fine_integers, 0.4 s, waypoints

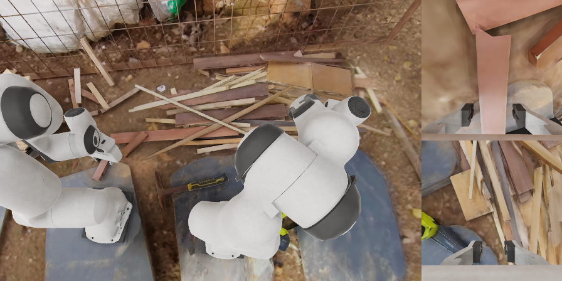R 372 -556 180, 0 -1 -100, 98 -17 0, 31. L 177 315 40, -48 -11 -87, -12 -97 19, 53. Camera 80 -170 1098, 22 3 -97, 12 -99 0
37184,-55600,18007,24040,20176,-87,3051,17716,31471,4037,28837,-2503,-7311,5323

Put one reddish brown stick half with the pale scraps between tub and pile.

37185,-55600,18007,24043,20178,-107,3178,17469,31346,3581,28738,-2702,-7371,5294
